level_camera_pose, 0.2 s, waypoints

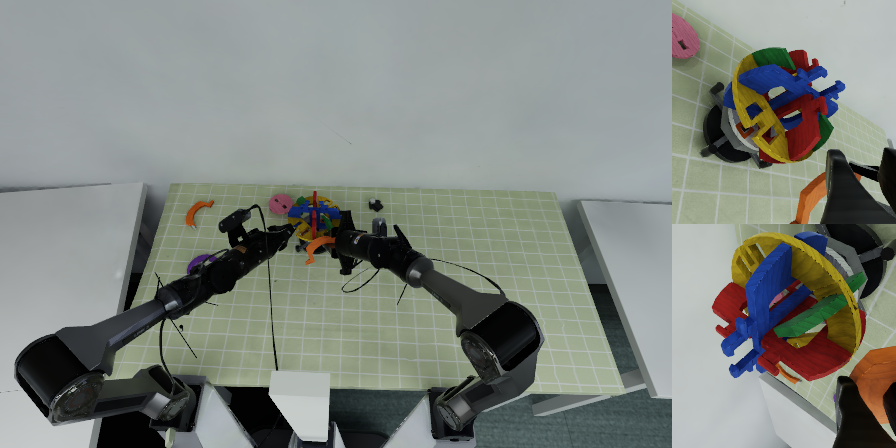R 2 779 472, -51 68 53, 2 62 -78, 19. L -101 723 460, 50 44 75, 71 -71 -5, 22. Camera 944, 2 83 55, 100 -2 0
R500695368449568553502562422019 L475681365550544575571429495022

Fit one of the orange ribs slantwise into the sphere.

R499681371447548570513586451000 L474673369554544572546413519023
